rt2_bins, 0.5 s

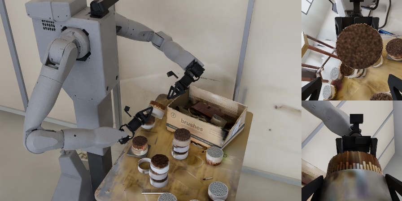R 380 -50 329, 48 73 48, 41 -67 61, 83. L 468 31 378, -46 -73 -50, -40 68 -61, 89. Camera 898 -1445 1403, -29 77 -56, 94 35 0

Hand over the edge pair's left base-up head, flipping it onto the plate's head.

0 127 129 126 128 128 128 56 128 128 129 128 128 128 1
